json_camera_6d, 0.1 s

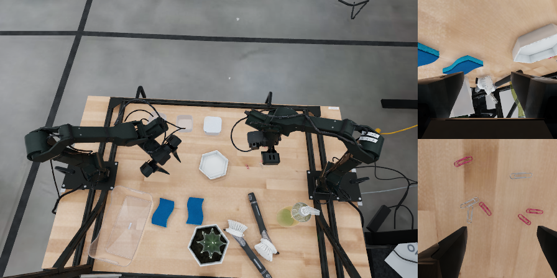R 226 35 1017, -2 40 92, -2 -92 40, 60. L -142 108 990, 58 65 49, 67 -72 16, 59. Camera 1052, 2 -39 -92
{"right": {"position": [0.226, 0.035, 1.017], "rotation": [-1.000, 0.012, -0.023, -0.020, -0.917, 0.398], "gripper": 0.060}, "left": {"position": [-0.142, 0.108, 0.990], "rotation": [-0.460, -0.240, 0.855, 0.671, -0.724, 0.157], "gripper": 0.059}}

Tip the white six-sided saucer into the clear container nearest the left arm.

{"right": {"position": [0.227, 0.035, 1.017], "rotation": [-1.000, 0.012, -0.023, -0.020, -0.917, 0.397], "gripper": 0.060}, "left": {"position": [-0.146, 0.109, 0.989], "rotation": [-0.465, -0.241, 0.852, 0.672, -0.722, 0.163], "gripper": 0.060}}
